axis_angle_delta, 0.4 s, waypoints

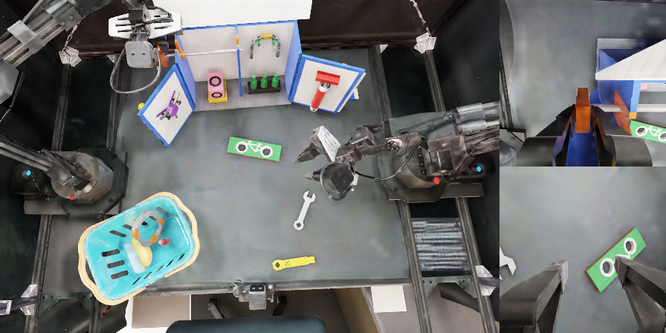R -21 -120 149, -12 68 -72, 65 60 46, 41. L 275 216 222, 0 0 -100, 4 -100 0, 13. Camera -182 14 814, 25 -1 -97, -5 -100 -1

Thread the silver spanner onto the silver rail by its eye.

right position: -5.6 -0.3 -2.1; rotation: -0.90 -0.05 0.44 19.6; gripper: 4.2
left position: 0.0 0.0 0.0; rotation: 0.19 -0.34 -0.92 0.1; gripper: 0.3
